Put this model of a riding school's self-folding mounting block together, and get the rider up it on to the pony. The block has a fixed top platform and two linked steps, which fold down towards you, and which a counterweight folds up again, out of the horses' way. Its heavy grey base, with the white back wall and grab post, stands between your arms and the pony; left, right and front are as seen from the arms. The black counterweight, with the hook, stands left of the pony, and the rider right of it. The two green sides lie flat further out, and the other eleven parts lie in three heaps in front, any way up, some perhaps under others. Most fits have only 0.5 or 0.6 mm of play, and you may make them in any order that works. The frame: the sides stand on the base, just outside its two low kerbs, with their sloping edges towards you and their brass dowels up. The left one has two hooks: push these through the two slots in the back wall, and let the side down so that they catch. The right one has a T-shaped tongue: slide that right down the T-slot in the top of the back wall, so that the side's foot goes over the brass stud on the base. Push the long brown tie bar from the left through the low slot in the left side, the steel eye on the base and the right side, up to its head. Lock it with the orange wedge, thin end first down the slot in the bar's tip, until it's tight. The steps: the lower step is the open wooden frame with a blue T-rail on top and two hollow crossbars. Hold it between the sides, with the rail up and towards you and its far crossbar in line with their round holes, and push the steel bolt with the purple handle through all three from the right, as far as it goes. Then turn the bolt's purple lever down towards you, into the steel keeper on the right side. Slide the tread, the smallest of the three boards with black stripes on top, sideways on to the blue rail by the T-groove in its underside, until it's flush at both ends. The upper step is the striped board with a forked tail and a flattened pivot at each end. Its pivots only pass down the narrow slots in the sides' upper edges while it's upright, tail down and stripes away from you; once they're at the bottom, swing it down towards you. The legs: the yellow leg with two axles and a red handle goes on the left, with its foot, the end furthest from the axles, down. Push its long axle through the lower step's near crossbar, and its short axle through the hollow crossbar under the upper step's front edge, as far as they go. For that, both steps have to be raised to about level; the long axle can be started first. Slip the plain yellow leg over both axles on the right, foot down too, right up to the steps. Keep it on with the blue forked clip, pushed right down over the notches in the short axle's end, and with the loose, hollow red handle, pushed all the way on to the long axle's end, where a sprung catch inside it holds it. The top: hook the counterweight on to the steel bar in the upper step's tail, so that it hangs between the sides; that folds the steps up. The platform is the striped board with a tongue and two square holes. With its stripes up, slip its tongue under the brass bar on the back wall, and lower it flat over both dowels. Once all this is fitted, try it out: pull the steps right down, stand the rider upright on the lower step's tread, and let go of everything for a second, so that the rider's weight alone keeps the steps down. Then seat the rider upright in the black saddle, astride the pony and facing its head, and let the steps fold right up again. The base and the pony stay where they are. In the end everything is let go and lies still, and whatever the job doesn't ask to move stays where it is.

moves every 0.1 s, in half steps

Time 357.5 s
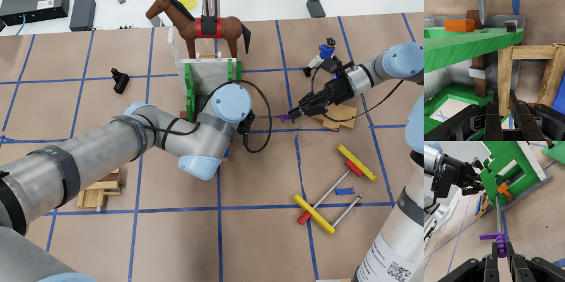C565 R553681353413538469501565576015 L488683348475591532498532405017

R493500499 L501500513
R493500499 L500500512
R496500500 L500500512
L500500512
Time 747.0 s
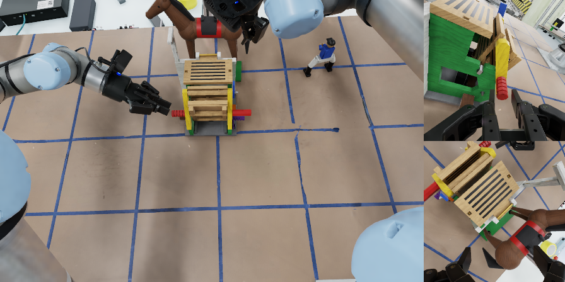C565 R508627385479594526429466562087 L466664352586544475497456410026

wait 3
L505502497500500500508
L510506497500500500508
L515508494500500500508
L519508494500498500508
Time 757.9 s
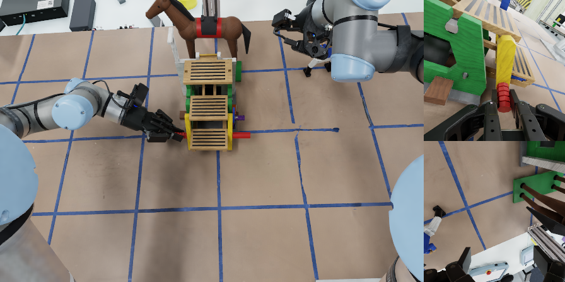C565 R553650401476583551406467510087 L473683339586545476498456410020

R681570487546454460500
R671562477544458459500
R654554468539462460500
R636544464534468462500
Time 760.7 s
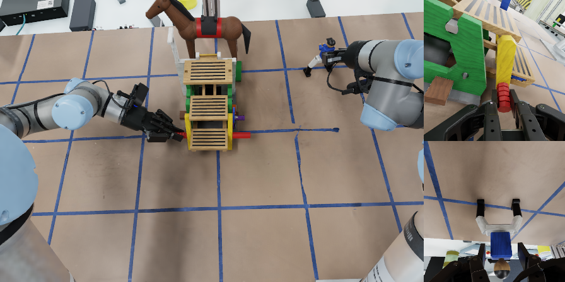C565 R587668400483571569403500475048 L473682339586545476498456410020

R498510513
R497508511
R497508511
R496506509
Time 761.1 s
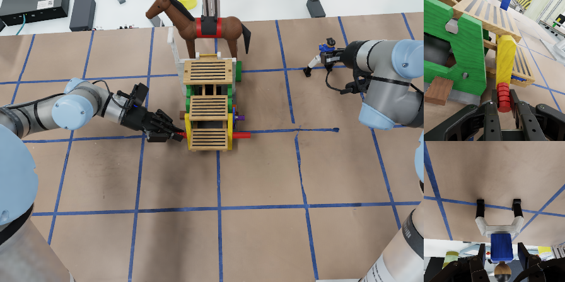C565 R587669401483571569403500475048 L473682339586545476498456410020

R496506509
R498504508
R498504508
R498504508
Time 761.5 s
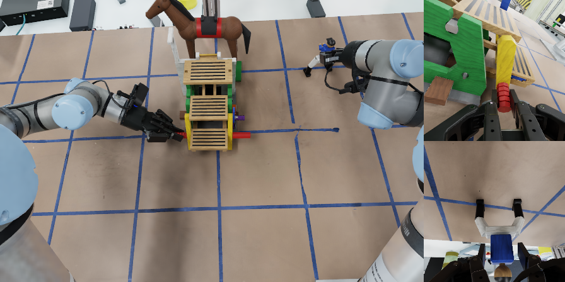C565 R587670402483571569403500475048 L473682339586545476498456410020

R498504508
R498506508
R497506506
R497506506
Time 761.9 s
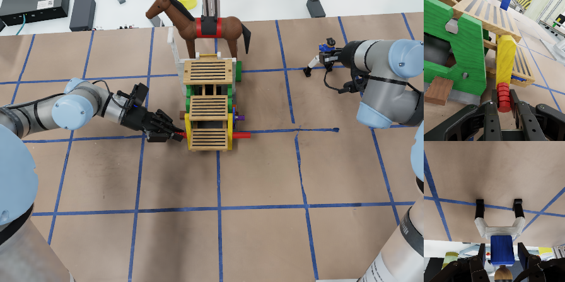C565 R587671403483571569403500475048 L473682339586545476498456410020

R497504506
R497504506
R498502505
R498502505
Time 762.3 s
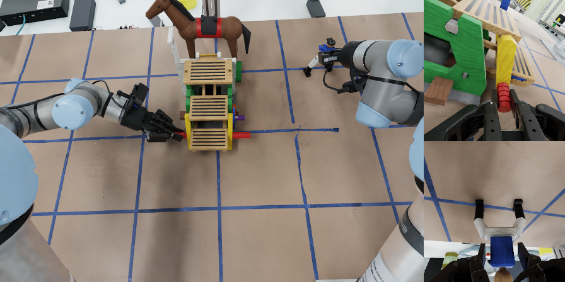C565 R586671403483571569403500475048 L473682339586545476498456410020

hold
hold
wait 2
R498498501500500500460
R498498501500500500460
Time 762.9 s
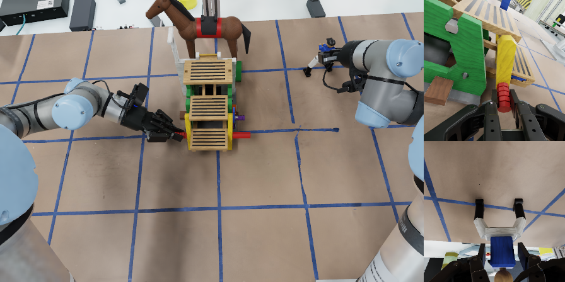C565 R586671404483571569403500475048 L473682339586545476498456410020

R500498500500500500460
hold
R500500500500500500465
R500500500500500500465
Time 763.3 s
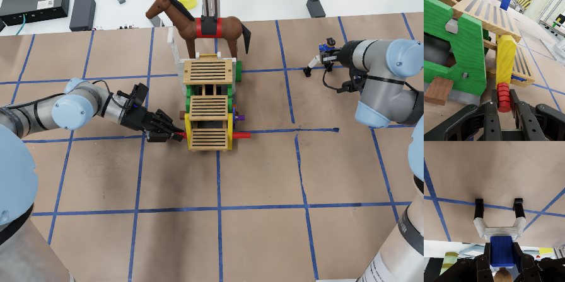C565 R586671404483571569403500475035 L473682339586545476498456410020

R500500500500500500465
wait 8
R500488500
R500476500
R500470500
R500460500
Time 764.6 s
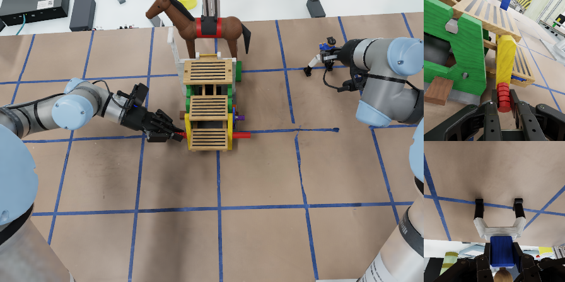C565 R586670404483571568403500475035 L473682339586545476498456410020

R500454500
R500450500
R500454500
R500456500
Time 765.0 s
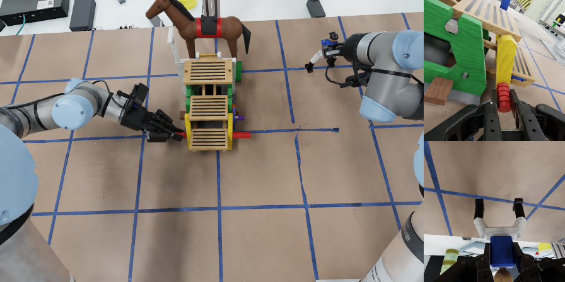C565 R586665404483571568403500475035 L473682339586545476498456410020

R500458500
R500466500
R500476500
R500484500
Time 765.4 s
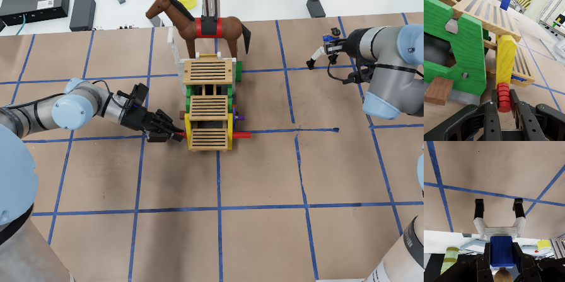C565 R586661403483571568403500475035 L473682339586545476498456410020

R500490500
R500492500
R500494500
R501496502
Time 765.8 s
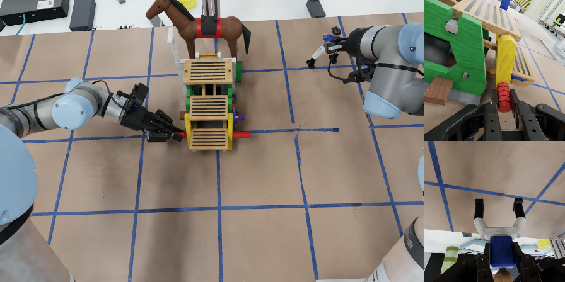C565 R586660403483571568403500475035 L473682339586545476498456410020

hold
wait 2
R477494488498502501490
R418480448494506501490
R337462383489512501490
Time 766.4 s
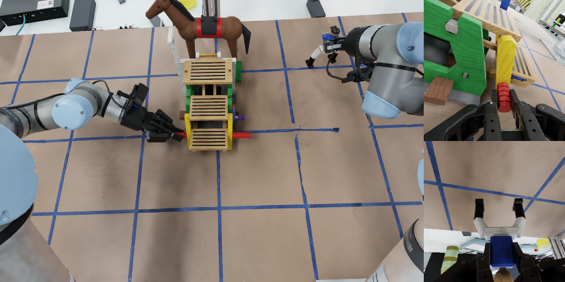C565 R583659402483571568403500476035 L473682339586545476498456410020

R262444299484518500490
R294452318487516501490
R349466355490512499490
R339462304490516499490
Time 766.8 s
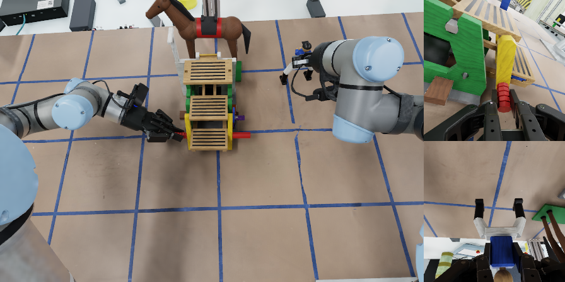C565 R559653382487575565402499482035 L473682339586545476498456410020

R324458237492522498490
R352466267494518497490
R393476319496514498490
R406478284499516498490
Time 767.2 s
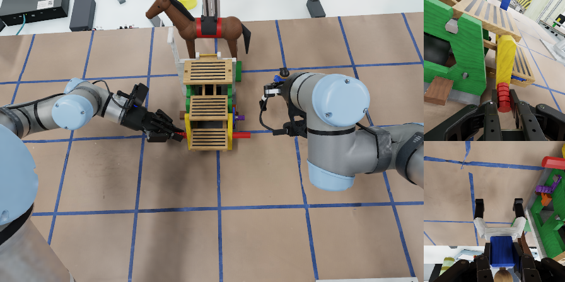C565 R541648356493577564401499490035 L473682339586545476498456410020

R418480253502518499490
R436484288502516499490
R450486285503516498490
R472492328503514498490
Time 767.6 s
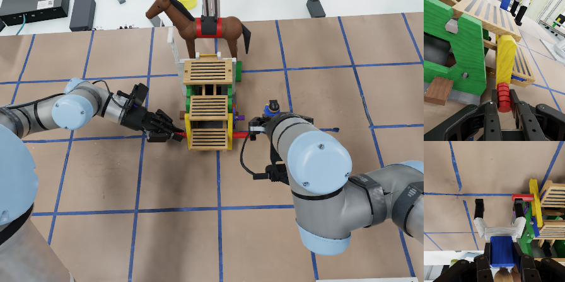C565 R532646330498576565400500496035 L473682339586545476498456410020

R484496378503510498490
R492500422502506499490
R497502458
R499504478
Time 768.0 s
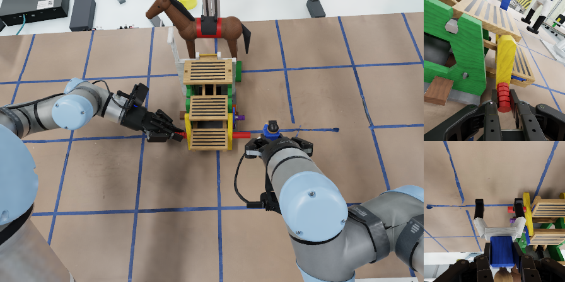C565 R531645319500575566400500500035 L473682339586545476498456410020

R500504488
R502504495
R501504497
hold
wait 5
